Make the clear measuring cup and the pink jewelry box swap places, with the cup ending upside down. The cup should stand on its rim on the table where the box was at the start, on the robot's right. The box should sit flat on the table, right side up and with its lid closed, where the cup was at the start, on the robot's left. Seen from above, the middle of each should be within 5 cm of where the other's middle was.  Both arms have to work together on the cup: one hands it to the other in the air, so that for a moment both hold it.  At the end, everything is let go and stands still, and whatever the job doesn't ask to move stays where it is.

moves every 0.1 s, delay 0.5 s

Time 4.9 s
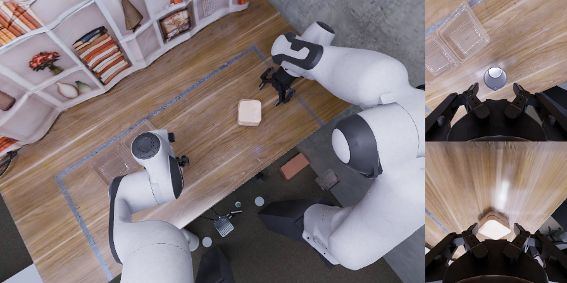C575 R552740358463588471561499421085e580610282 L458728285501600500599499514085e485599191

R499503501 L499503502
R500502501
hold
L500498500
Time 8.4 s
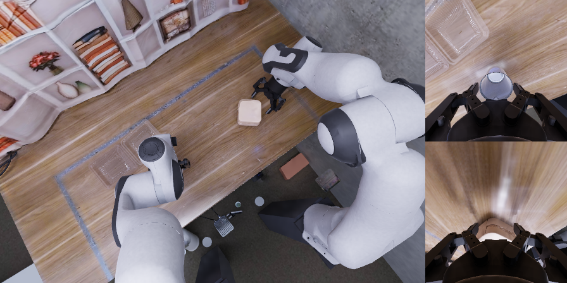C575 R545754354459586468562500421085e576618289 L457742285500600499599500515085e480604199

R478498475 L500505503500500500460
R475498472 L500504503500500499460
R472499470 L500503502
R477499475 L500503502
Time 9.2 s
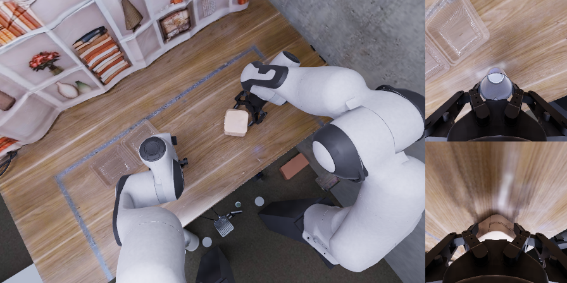C575 R526756341460586468563501422085e571615283 L457742286499600500599501515067e480604200

R481498478 L499453497501500497490
R481499479 L499443495502500495490
R487499483 L501451493502501495490
R490499485 L499454491503502494490
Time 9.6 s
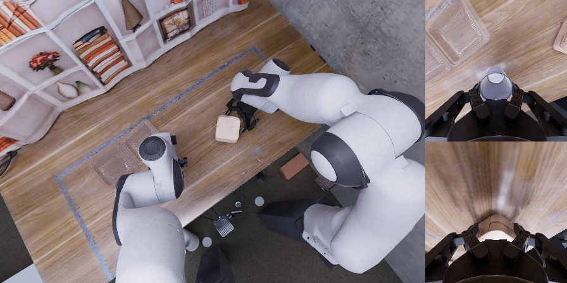C575 R517756334460586468563500422085e569614280 L457741287499600500599501515067e481604199

R493499488 L499461491503502492490
R494498489 L499465491504503491490
R494499489 L499469492504503492490
R495499490 L500471493503503492490
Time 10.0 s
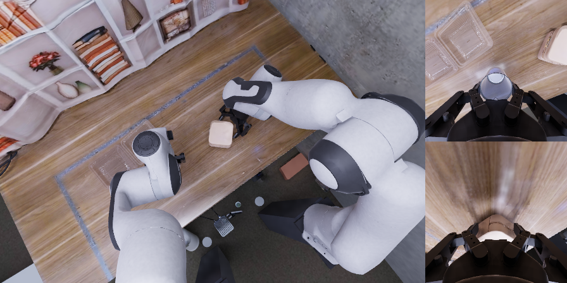C575 R510756328460586468563500422085e567613278 L455733289500600502598500517067e482602196

R496499491 L503474493503503493490
R498499492 L505479494502503494490
R499499493 L506480495502503495490
R499499493 L506481495502503494490
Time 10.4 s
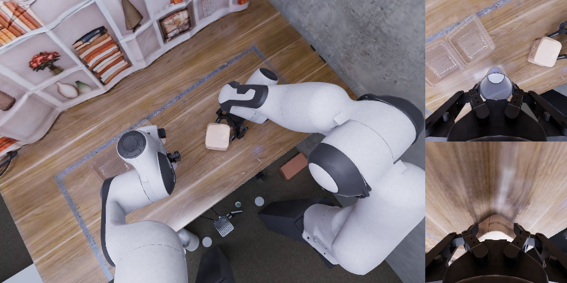C575 R507756326460586468563500422085e566613277 L452724288504600505598495518067e485599191

R498499492 L506480495503503494490
R497498492 L505478494503503494490
R498499492 L504479494503503494490
R499499495 L506481494502503495490
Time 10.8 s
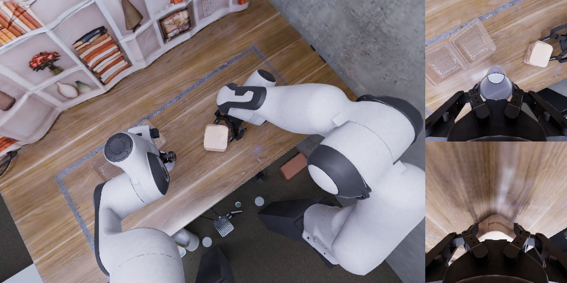C575 R506756325460586468563500422085e565613276 L450720288508599507598491518067e485598189

R501499496 L507484494502503496490
R501499497 L508486494502503496490
R501499497 L509487495502503496490
R501499497 L509487494502503496490
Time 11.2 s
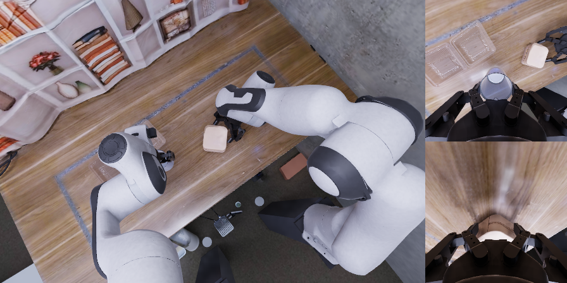C575 R505756324460586469562500422085e565613276 L450718288510599509598488517067e485598188

R501499497 L507488494501503498490
R501499498 L505491495
R501499499 L503496496
L503501497
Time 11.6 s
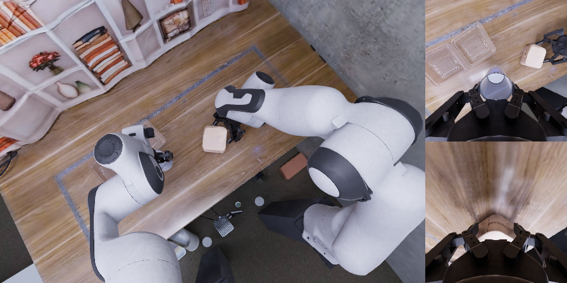C575 R504756323460586469562500422085e565613275 L449716288512599509598487517067e485597187

L501504497
L500505498
L499503500
L499501502
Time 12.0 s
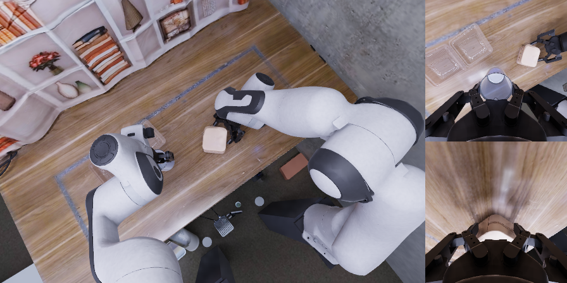C575 R505756322461587469561500421085e565612275 L451713287514598510598484515067e487597185

L498500503
L499500503
L499500502
hold
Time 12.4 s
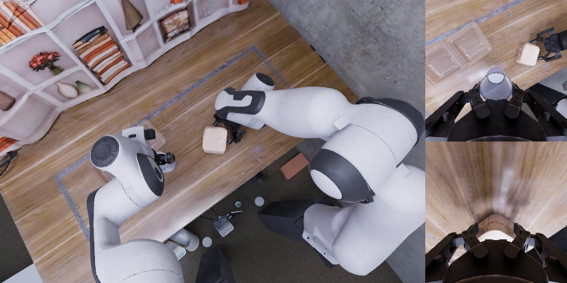C575 R505755322461587470561500421085e565612275 L451713286515598509598484514067e487596185

hold
hold
hold
R496500498 L499501500501500498490
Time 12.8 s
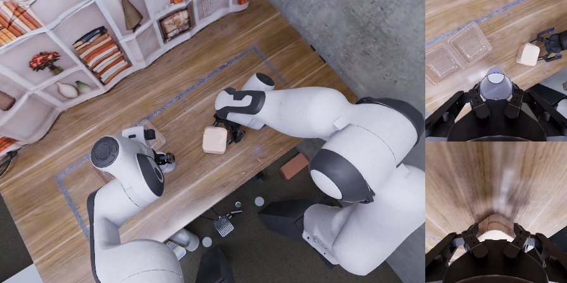C575 R505755322461587470561500421085e565612275 L451713286514598510598484514067e487596185

R491500494 L497501498503500496490
R479500486500501500500 L492500495506500492490
R467500477 L487500491508500489490
R468500478 L487500490507500491490
R465501474500501500500 L486500489506500491490
R464501474 L489499489506500490490
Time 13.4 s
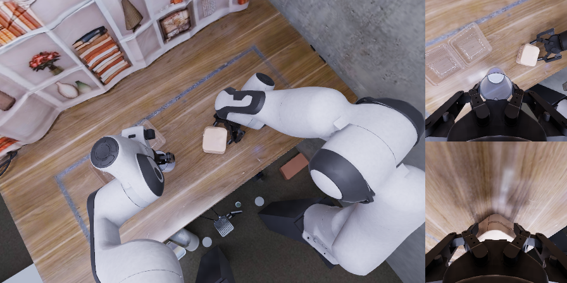C575 R505755322461587470561500421085e565612274 L451713287515598511598483514067e487596185

R462502473500502500500 L492498490507501489490
R460502472 L491498489507501488490
R457503472 L490498489507501487490
R456503473 L489499489507501487490
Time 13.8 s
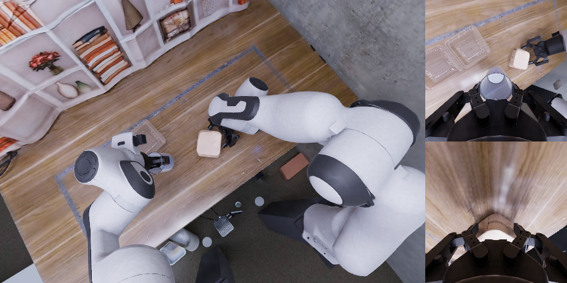C575 R498755317460587470561500421085e564612273 L448713285524595519595473513067e486596184

R455504474 L489499490507501487490
R453505475 L488500492508501486490
R453508476 L488501494508501486490
R453510476 L486501494509501484490
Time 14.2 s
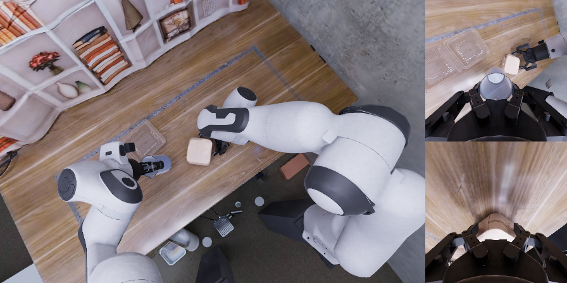C575 R488754309460587470560500420085e561612270 L445713283534590527592462510067e484596183

R453511476 L483501495511501483490
R461512482 L483500497512502481490
R469512488 L484500499513502480490
R484509500498501501500 L488501503513502480490
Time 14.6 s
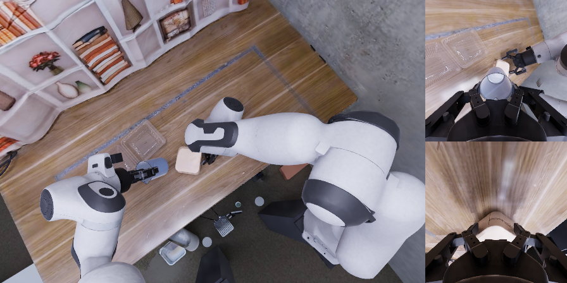C575 R477753300460587471560500420085e557612266 L442712278544583534587451507067e481597182

R495506508498501502500 L492501506513502480490
R506495515494501508500 L495501508513502480490
R513484519491500513500 L496501508513502480490
R515470517487499518500 L496500508513502481490
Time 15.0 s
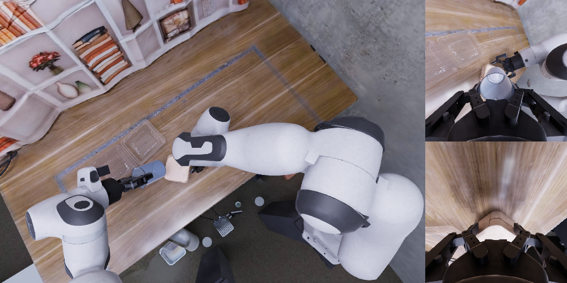C575 R467753292460587471560500420085e554614264 L439711275556571543578438500067e476598182

R516457515485498520500 L496500508513502481490
R513460507488498517500 L496500507510502485490
R511457502489498518500 L501501510509502485490
R510456497489498519500 L507500513510502485490
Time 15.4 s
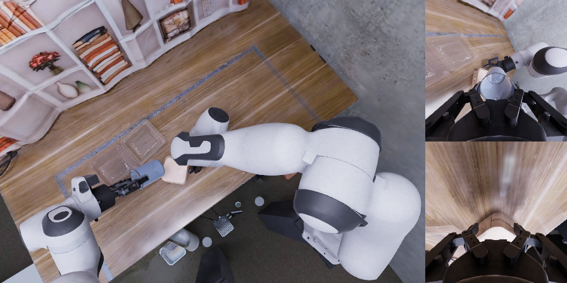C575 R466752293457585470558500418085e554614265 L438711274568553551565425491067e468602183

R508464494491497516500 L508499513509502487490
R510462498490497517500 L513499515510502486490
R511458500489498518500 L517499517511502484490
R509465500490498516500 L514498515509502486490
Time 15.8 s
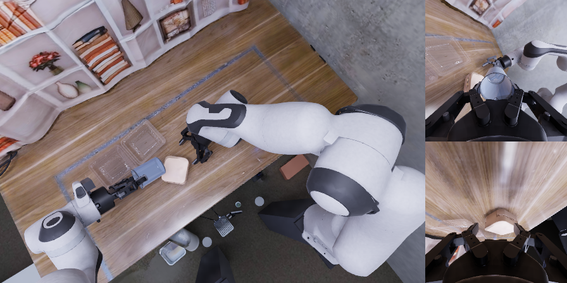C575 R470743300443572460557499418085e562611270 L438711275575535556553417482067e460607185

R511462503490499518500 L516500516508502487490
R511461503489499518500 L516500516508502488490
R509466501491499517500 L514498515507502490490
R509469502490500517500 L516499515505502492490
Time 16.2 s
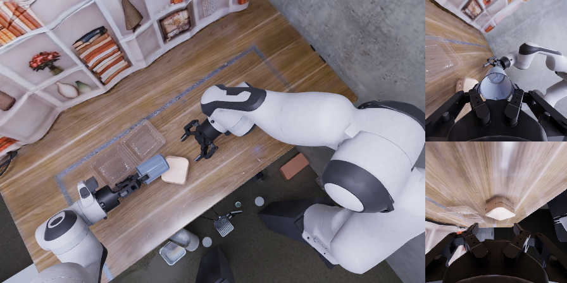C575 R472732300434557452558498418085e568608271 L442710278578521559542413474067e455610187

R507473501490500517500 L516499515504502494490
R506477500491500517500 L516498514503502496490
R505486500492500516500 L516499513502502497490
R502494501492500514500 L515500511
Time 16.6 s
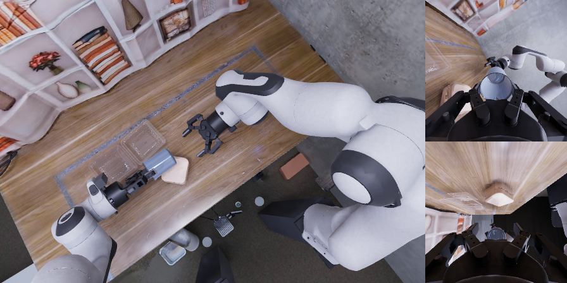C575 R475720302426540446558498419085e573607273 L448710282580507560533411467067e452614189

R500500501493500513500 L514502509
R499503501493500512500 L513504508
R498503502494500511500 L512504507
R497502503496500509500 L509504505
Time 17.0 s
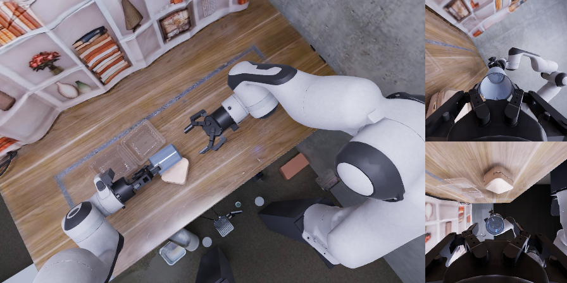C575 R477712302421524443558498419085e576607275 L452710286580502560529411464067e451615191

R496501504496500509500 L509504505
R495500505495499510500 L510503506
R495500505496499509500 L509503505
R495502507497500508500 L508503504
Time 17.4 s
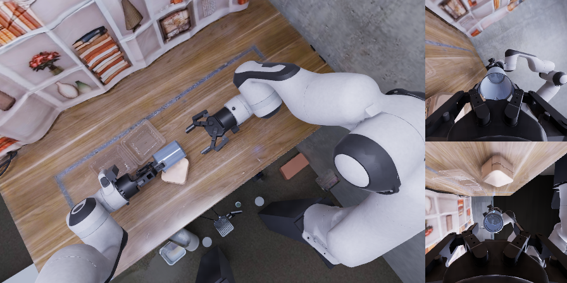C575 R478710302419512442558498419085e576609278 L456709288581501559528411463067e451615192

R495503507499500506500 L506503503
R495502506499500505500 L504503502
R495501506499500505500 L503502502
R495501506499500505500 L502502502
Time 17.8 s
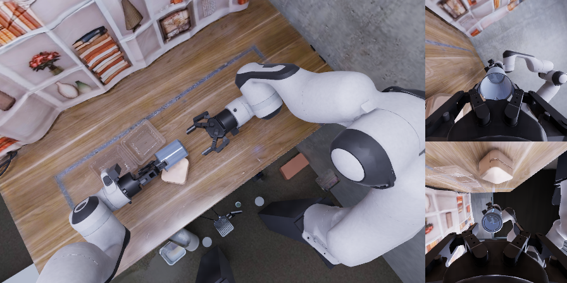C575 R479710301419507442558498419085e576611280 L457709289581500559528411463067e451615192

R496502505499500504500 L501502501
R497503504
R499503502
R499501501
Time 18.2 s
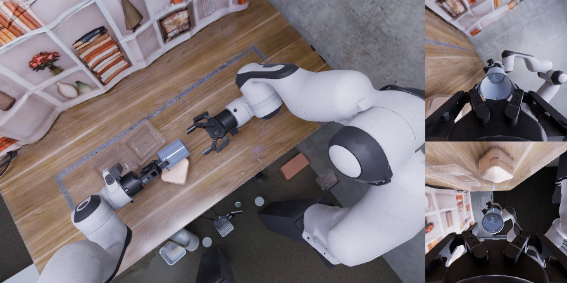C575 R479710301419504442558498419085e576612282 L459710290581500559527411463067e452615193

hold
R500497499 L498499501
R501497499 L498499501
R501498498 L498499501
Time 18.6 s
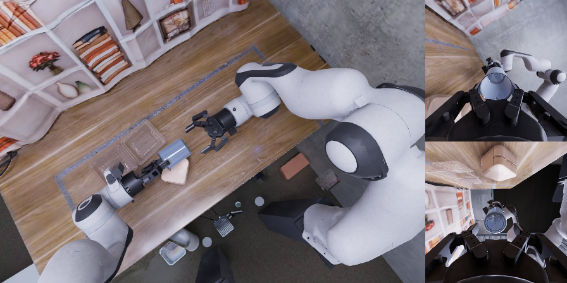C575 R478710303419500442558499419085e575614284 L459710290581500559527411463067e452616193

R502498498 L498499501
R502498498 L498499501
R502498498 L498499501
R502498498
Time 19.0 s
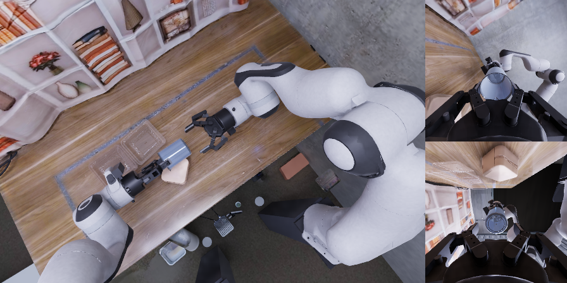C575 R477711303419499442558500419085e575615285 L459710290581500559527411463067e452616193

R502498498
R502498498
R502499498
R502500498
R502501498
R501501499
R501501500
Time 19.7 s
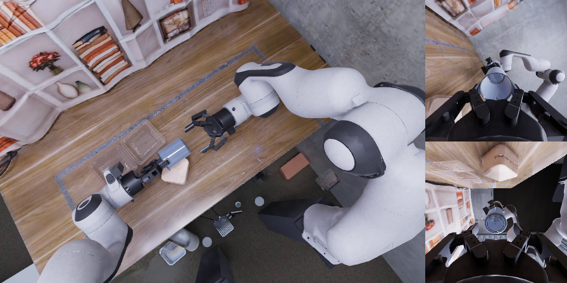C575 R477710303419499442558500419085e575615285 L459710290581500559527411463067e452616193

hold
hold
hold
L502501501
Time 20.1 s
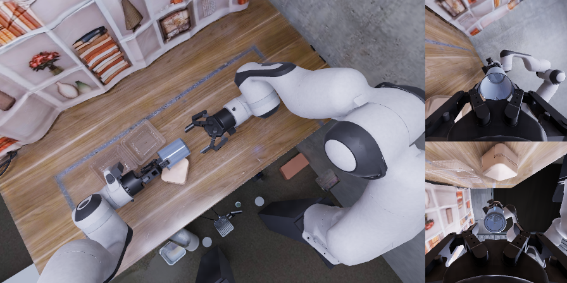C575 R477710303419499442558500419085e575614285 L459710290581500559527411463067e452616193

L505502502
L511502506
L517502511
L520502514
L521502515
L519501513
L515501509
L512501507
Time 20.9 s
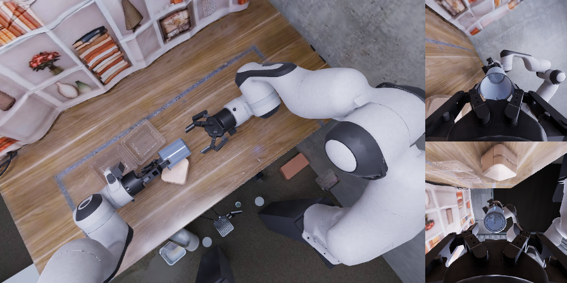C575 R478710303419500442558499419085e575614285 L459710290581500559527411463067e451616193

L511501506
L511501506
L512501505
L511501504
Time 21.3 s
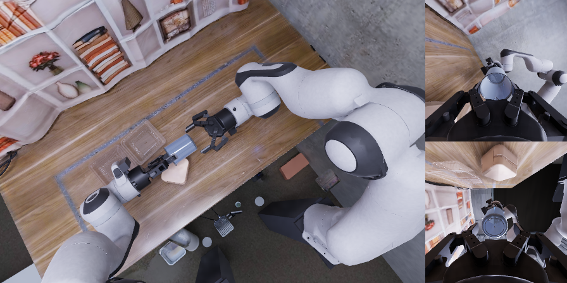C575 R478710303419500442558499419085e575614285 L465711294582500558526411463067e453616196

L509501503
L507501501
L506501500
L506501500
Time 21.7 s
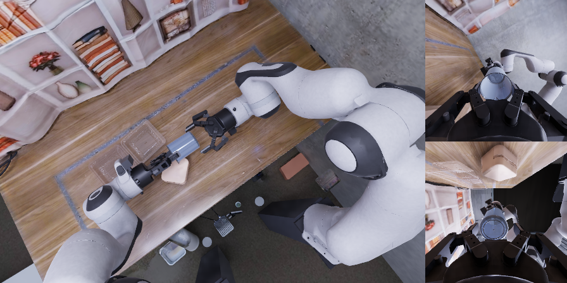C575 R478710303419500442558499419085e575614285 L467711296582500558526411463067e453616197

L506501500
R499500500500500500460 L506501499
R499500500500500500460 L504500498
R500500500500500500460 L502499498
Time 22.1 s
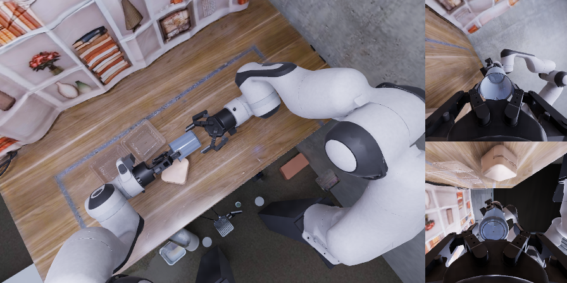C575 R478710303419500442558499419085e575614285 L468711297582499558526411463067e454616197

R500500498500499501460 L499498499
R500499497500499501460 L499497499
R500499497500499501460 L499497499
R500499497500499501460 L499497499
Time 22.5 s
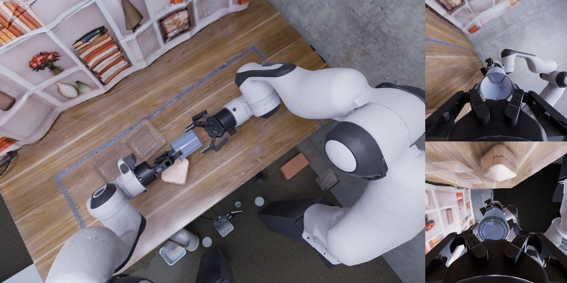C575 R478710303419500442558499419076e575614284 L469711298581500558526411463067e454616197

R500499497 L499497500
R500499497 L499497500
R500499498 L499497500
L499498500
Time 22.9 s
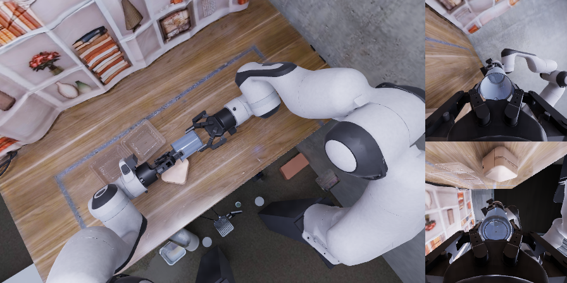C575 R478711303418501442558499418065e575614284 L470712297581499558526411463067e454616197

hold
hold
hold
R501502499
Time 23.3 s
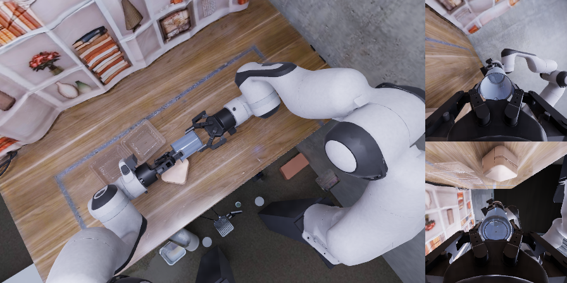C575 R477710303418500442558500418065e575614284 L469711297581500559526411463067e454616197

R501502499
R501502499
R501502499
R501502499
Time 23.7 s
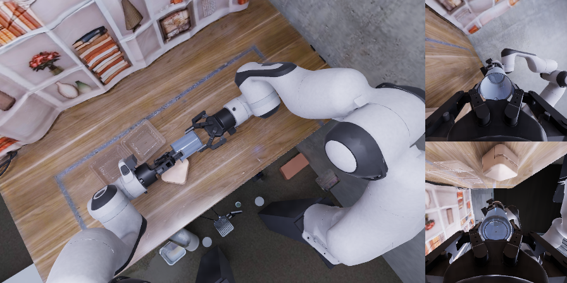C575 R477710303419500442558500419065e575614284 L469711297581500559527411463067e454616196

R501502499
R501502499
R501502499
R501502499
R501502499
R501502499
R501502499 L500500501500500500518
R501502499 L500500501500500500518
R501502499 L500500501500500500518
L500500501500500500514
R501501503
R501499505 L502502499
R500498506 L502502499
R500498506 L502502499
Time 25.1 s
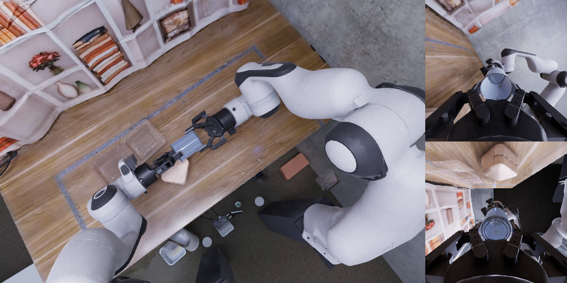C575 R477710302419500442558500419065e575614284 L469711297581500559527411463077e454616196

R500498505 L502502499
R500498505 L502502499
R500498504 L502502499
R500498502 L502502499
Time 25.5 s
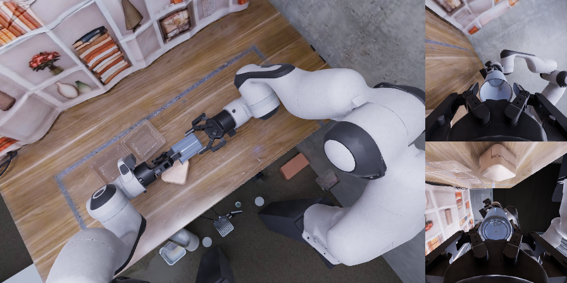C575 R478711301419499441559499419065e575615285 L469710297581500559527411463085e454615196

R503499503 L499502497
R506499504 L496502496
R515499510501500498490 L488501492
R522499516501500497490 L481501487
R530498522504500493490 L473500481
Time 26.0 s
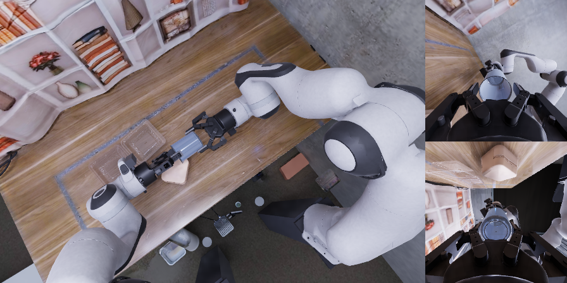C575 R478711303419499442558500419065e575615285 L469710297581500559527411463085e454615196

R535497526507500488490 L469499476
R537495527510500483490 L469498473
R536495527513500479490 L470498474500503499500
R534494526514501477490 L476497479500504500500
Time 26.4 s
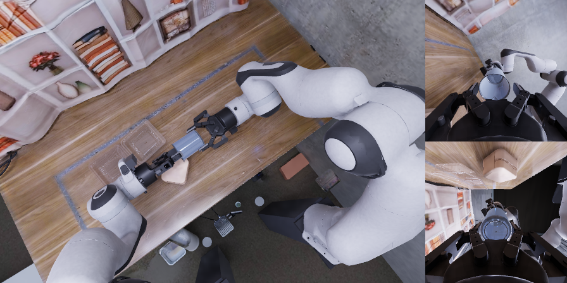C575 R480711304419501442558501419065e576614285 L469711297581500559527411463085e454615196

R533495524515501476490 L481497483500504500500
R534499523515502476490 L488497489500504500500
R534503521515502476490 L493498492500505500500
R534510519515502476490 L496498493500505500500
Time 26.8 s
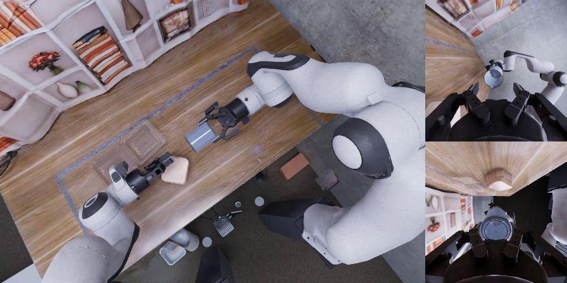C575 R491713313420514442559502419065e580612283 L461711292579500561528411464085e453616194

R535516518514502476490 L496498494500505499500
R524514509510503483490 L496498494500504499500
R524517509509503484490 L496499494500504499500
R526521510510503483490 L495500495500503500500
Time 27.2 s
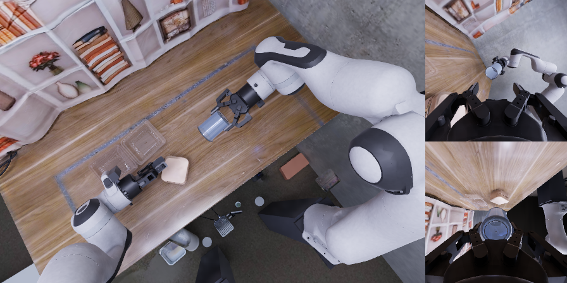C575 R502712323427542446560502420065e584605276 L456711289578500562529411464085e451616192

R522518507508502485490 L496501497
R524518509509503484490 L497501499
R527519512511503482490
R522515508509503485490
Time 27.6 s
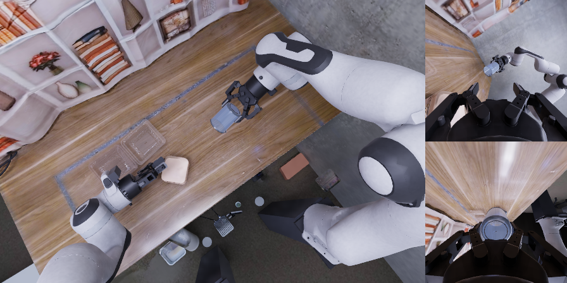C575 R512715331437563454560502420065e585602271 L456711288580500561528411464085e451616192

R524516509510503485490
R527518511511502483490
R523515507510503486490
R522517507511503484490
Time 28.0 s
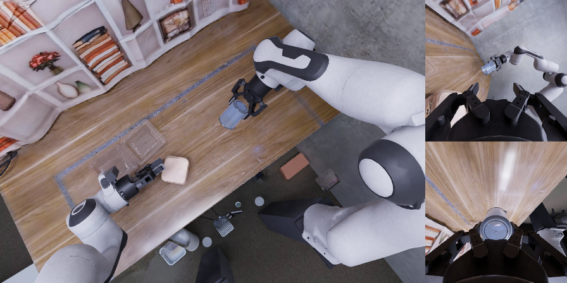C575 R519721337448577462560501420065e585602270 L455710287581501559527411463085e451616192

R522520507512503482490
R519523505514503479490
R513525501515503479490
R505525496515503480490
